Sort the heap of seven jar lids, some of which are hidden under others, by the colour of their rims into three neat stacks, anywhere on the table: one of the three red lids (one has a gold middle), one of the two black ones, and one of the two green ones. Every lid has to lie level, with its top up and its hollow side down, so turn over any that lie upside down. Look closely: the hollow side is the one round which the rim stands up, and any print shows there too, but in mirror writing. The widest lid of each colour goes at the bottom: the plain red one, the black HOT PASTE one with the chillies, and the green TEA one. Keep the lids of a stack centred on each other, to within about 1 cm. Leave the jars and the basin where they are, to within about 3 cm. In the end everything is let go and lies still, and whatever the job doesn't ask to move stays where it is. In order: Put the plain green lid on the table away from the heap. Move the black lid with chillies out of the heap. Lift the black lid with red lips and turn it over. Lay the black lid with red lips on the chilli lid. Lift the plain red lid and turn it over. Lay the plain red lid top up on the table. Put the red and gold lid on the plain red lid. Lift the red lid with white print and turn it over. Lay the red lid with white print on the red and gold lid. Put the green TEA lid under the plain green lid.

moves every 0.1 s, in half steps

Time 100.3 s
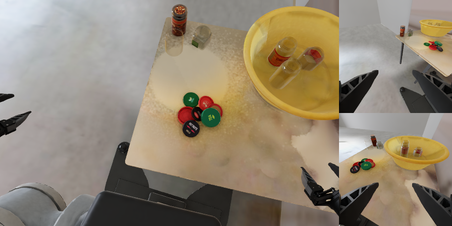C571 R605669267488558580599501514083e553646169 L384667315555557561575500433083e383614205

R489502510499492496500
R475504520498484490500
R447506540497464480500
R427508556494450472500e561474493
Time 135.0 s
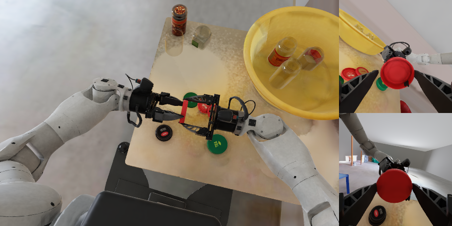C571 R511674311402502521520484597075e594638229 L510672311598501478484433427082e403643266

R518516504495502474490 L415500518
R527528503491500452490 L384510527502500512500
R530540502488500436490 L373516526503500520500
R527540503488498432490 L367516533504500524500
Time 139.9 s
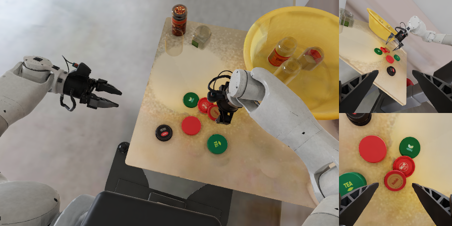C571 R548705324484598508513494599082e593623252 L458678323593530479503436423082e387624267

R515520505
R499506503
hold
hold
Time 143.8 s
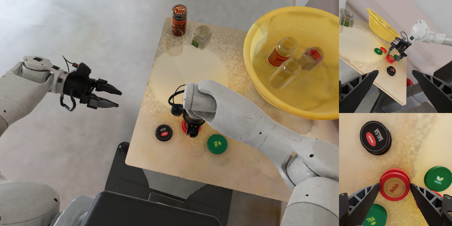C571 R522711311496600499513502599066e580629261 L458678323593530479503436423082e387624267

R499506503500502500517
R497502503500500500517
R499498503502500499513
hold
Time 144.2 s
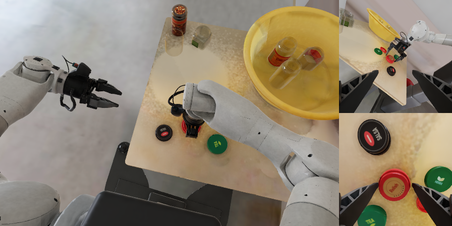C571 R522712312496600499514501599082e580630261 L458678323593530479503436423082e387624267

hold
hold
hold
R500490500
R500480500
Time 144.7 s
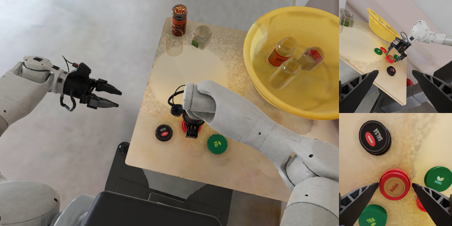C571 R522711311496600500514501599082e580629261 L458678323593530479503436423082e387624267

R512460517501498504500
R524444532502496506500
R548454563505494507500
R559472583505492507500
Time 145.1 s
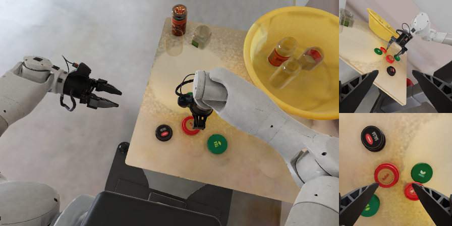C571 R528703319492600501508500600082e583624262 L458678323593530479503436423082e387624267

R568500582504496505500
R559512575505496507500
R533520545504498505500
R518520526
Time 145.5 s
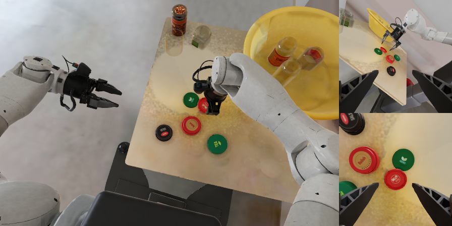C571 R538705332489599503506497600082e583623263 L458678323593530479503436423082e387624267

R500512506
R501504502
hold
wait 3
R496520499501498504500
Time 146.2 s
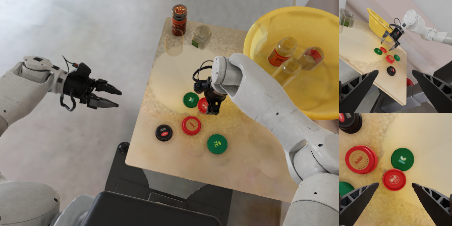C571 R538706333488599504505497600082e582624264 L458678323593530479503436423082e387624267

R492538501504498505500
R494542496
R495532498
R497522499500500500492
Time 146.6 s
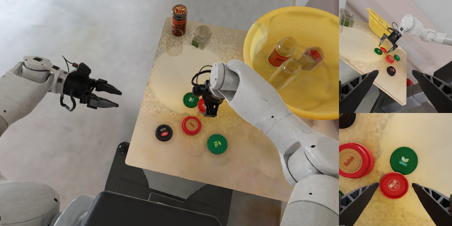C571 R537713333486599505505496600081e580627263 L458678323593530479503436423082e387624267

R499516498500500500492
R500510500500500500476
R500506500500500500480
R500502500500500500489
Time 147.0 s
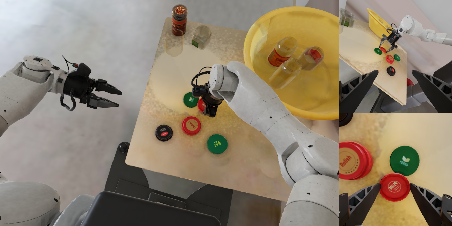C571 R537714333486599505505495600066e580628263 L458678323593530479503436423082e387624267

R499502498500500500490
R501502497500500500490
R501502497500500500490
R501492497 L509498497
R503480497 L517496494499500496500
R504452499501500508490 L538492488497502492500
R503428501504500518490 L555490487498500490500
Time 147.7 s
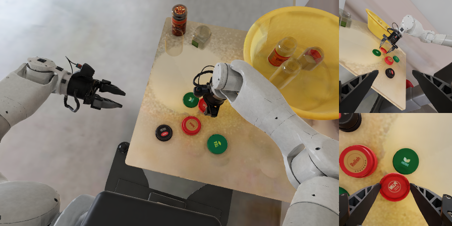C571 R537709331482598505505496600066e583626260 L463677322594527479501435424082e387625267

R494414496511500543490 L568488482498500488500
R480412486514498563490 L569490479497502486500
R477422472514500569490 L572490481497502486500
R466428465514500569490 L570490481498500488500
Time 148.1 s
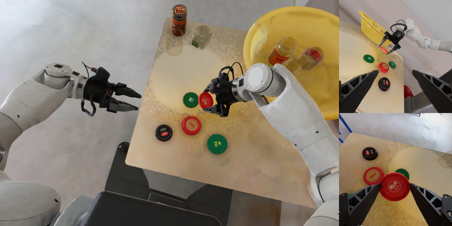C571 R532692328441580513508489599066e594627247 L476675319596518479496434425082e390629266

R460438455514500567490e523536415 L570490481498500488500
R457444452514500567490e510542420 L570490481495502487500
R449450448512498570490 L570492481495502487500
R450456450512498570490 L570494481498500488500
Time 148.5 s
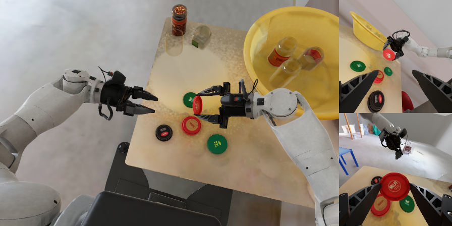C571 R522679318410539518513484598066e596634232 L490674316597510478490433426082e394634267

R448464455510500564490 L567494480498500488500
R445470460509500561490 L567494480497502486500
R456478478508500546490 L554496485496502489500
R469490490505500530490e462538495 L541500490497500492500
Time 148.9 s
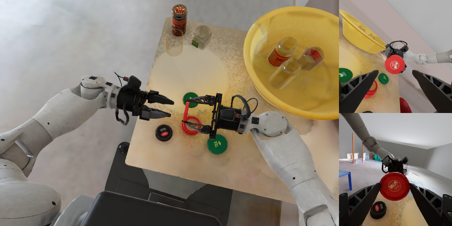C571 R512674312402502519518483597066e591642227 L502673313597501478484433427082e399639267

R487494500503500514490e478522497 L520500497
L509500497
R503498501
R500496500
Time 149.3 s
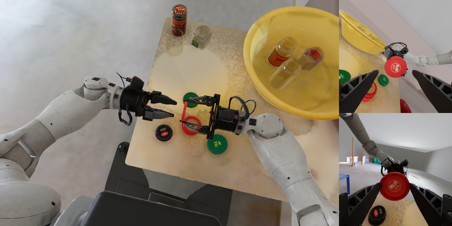C571 R511674312402498519519483597066e588644227 L504673313598500478484433427082e400641267

R500496500
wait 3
L519500493
L536500489
L538498486
L528500490
